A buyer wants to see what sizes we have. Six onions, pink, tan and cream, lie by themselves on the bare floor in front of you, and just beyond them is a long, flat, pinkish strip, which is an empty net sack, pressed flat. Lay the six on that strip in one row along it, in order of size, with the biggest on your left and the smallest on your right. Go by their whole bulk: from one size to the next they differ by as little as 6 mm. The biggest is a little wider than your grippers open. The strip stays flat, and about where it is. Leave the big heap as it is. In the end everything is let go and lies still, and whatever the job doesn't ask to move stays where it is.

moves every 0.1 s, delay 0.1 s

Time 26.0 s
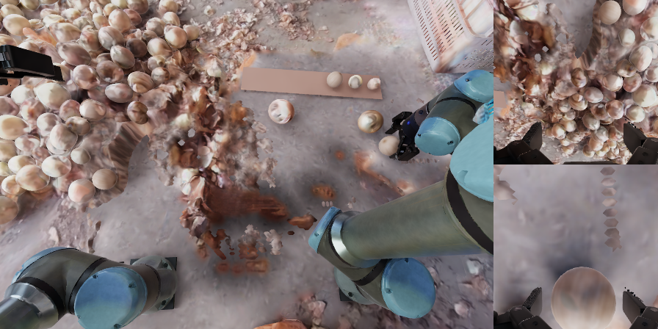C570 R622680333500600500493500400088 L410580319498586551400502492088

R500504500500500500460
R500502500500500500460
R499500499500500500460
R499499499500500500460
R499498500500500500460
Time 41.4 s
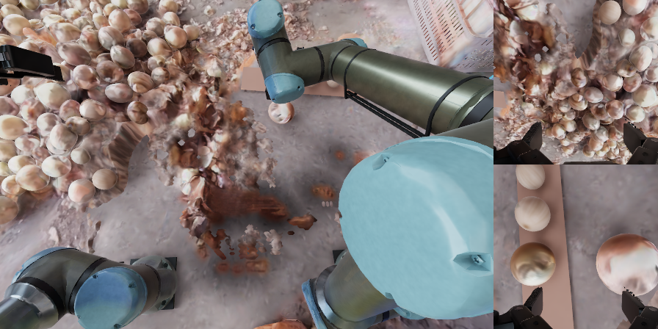C570 R524659378522593529482533408086 L410580319498586551400502492088

R493505457521508497500
R497501457520508498500
R499498458520508500500
R502495461517507502500
R503494466514505502500
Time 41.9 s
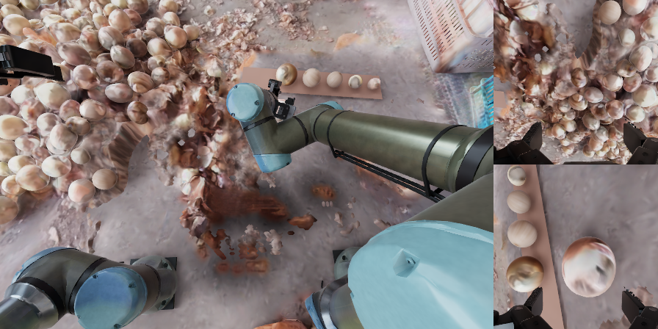C570 R522661359530579554472561426086 L410580319498586551400502492088

R504494474511504502500
R502496484507502501500
R501497494503501501500
R500498499
hold
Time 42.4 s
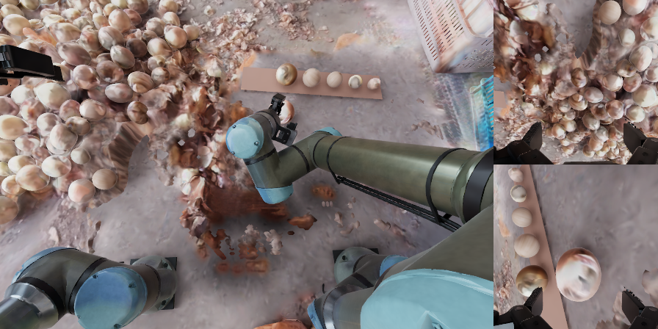C570 R523660351531572562468569435086 L410580319498586551400502492088

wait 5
R503510510
R512533532
R523555549
R524552545
R514529523
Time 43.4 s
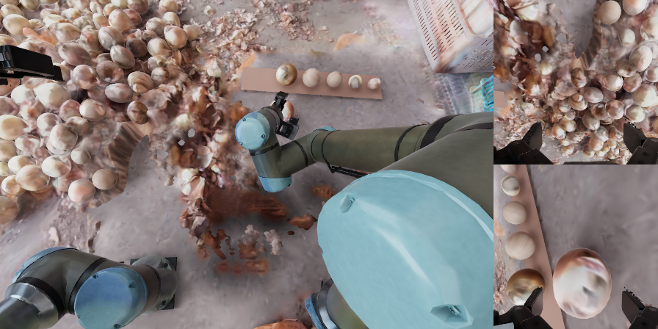C570 R528672362531572562468569435086 L410580319498586551400502492088

R504508507
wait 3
R500501501
R500502501
R500502501
R501502502
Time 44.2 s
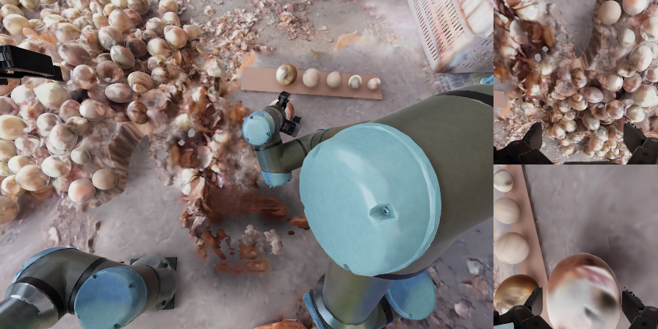C570 R530677366531572562468569435086 L410580319498586551400502492088

R501502502
R501501502
R500501501
R500501502
R500502501
R501502502
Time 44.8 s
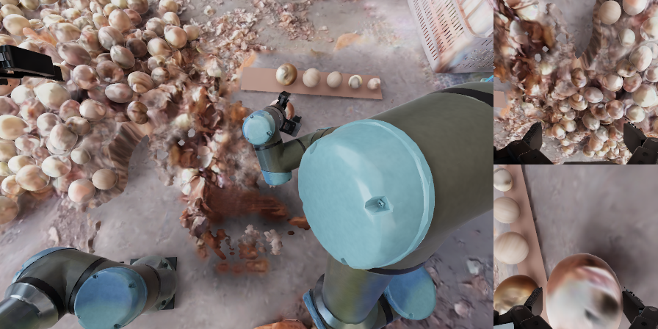C570 R530677366531572562468569435086 L410580319498586551400502492088

R501502501
R501502501
R500502501
R501502502
R501501502
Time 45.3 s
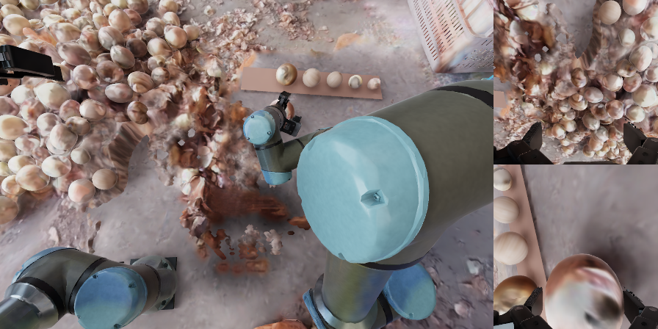C570 R531678367531572562468569435086 L410580319498586551400502492088

R501501502
R500502501
R500502501
hold
hold
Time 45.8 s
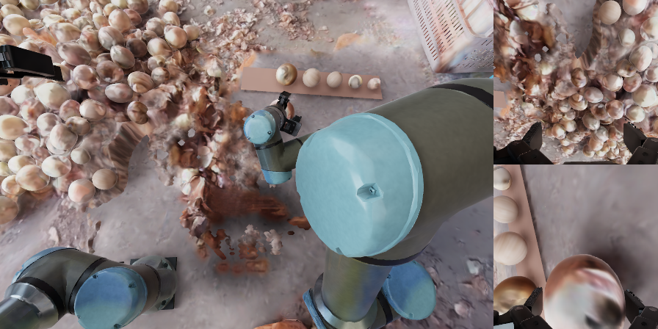C570 R531679367531572562468569435086 L410580319498586551400502492088

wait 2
R500500500500500500460
R500499500500500500460
R500499500500500500460
R500498500500500500460
R500497500500500500460
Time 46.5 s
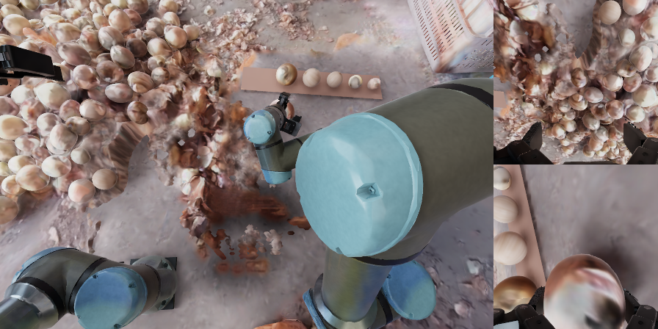C570 R531679367531572562468569435081 L410580319498586551400502492088

R500496500501500500460
R500487500
R500477500
R497460506
R493449512
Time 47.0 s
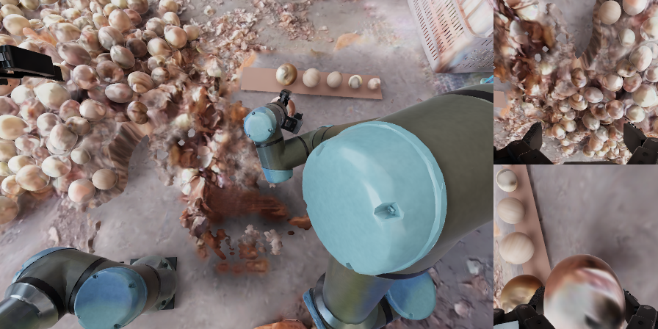C570 R531674368531572562468569436081 L410580319498586551400502492088

R494461512
R497482504
hold
hold
R495502509499498500490
R481509532498490501490
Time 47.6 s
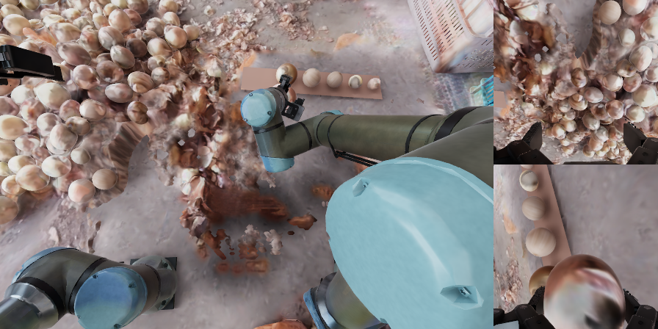C570 R529662371531572562468569436081 L410580319498586551400502492088

R464518563497480501490
R454524584498472501490
R454525589501469500490
R461522577503472500490
R475515552503481499490
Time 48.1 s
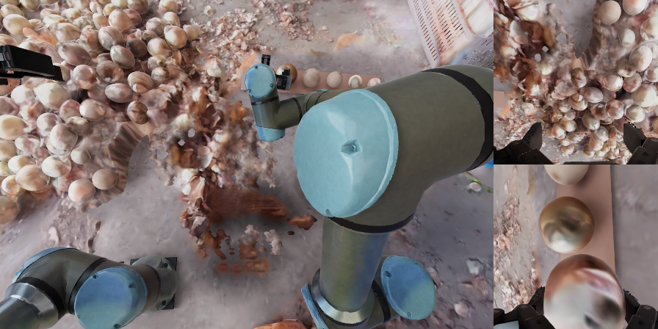C570 R513671401507573568492568427081 L410580319498586551400502492088

R488507524501491499490
R497502506
hold
hold
hold
